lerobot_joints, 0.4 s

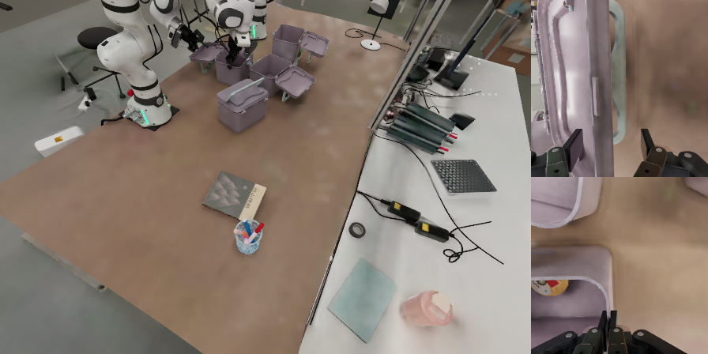R joints -5 10 67 -138 5 133 53, 169 -105 122, -26 -4 -96, 13 -99 0, 5. L joints -96 46 -30 -100 57 82 -68, -91 29 73, 85 13 -51, -51 -5 -86, 64. Camera 855 -1161 849, -21 55 -81, 89 45 8
{"right_j1.pos": -4.9, "right_j2.pos": 9.9, "right_j3.pos": 66.8, "right_j4.pos": -137.7, "right_j5.pos": 5.3, "right_j6.pos": 132.8, "right_j7.pos": 52.7, "right_grip.pos": 5, "left_j1.pos": -96.4, "left_j2.pos": 45.8, "left_j3.pos": -30.0, "left_j4.pos": -99.8, "left_j5.pos": 56.6, "left_j6.pos": 82.3, "left_j7.pos": -67.5, "left_grip.pos": 73}

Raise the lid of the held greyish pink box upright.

{"right_j1.pos": -3.0, "right_j2.pos": 12.1, "right_j3.pos": 65.2, "right_j4.pos": -137.4, "right_j5.pos": 2.6, "right_j6.pos": 134.0, "right_j7.pos": 54.4, "right_grip.pos": 0, "left_j1.pos": -94.8, "left_j2.pos": 42.4, "left_j3.pos": -30.1, "left_j4.pos": -104.0, "left_j5.pos": 57.1, "left_j6.pos": 83.8, "left_j7.pos": -68.5, "left_grip.pos": 63}
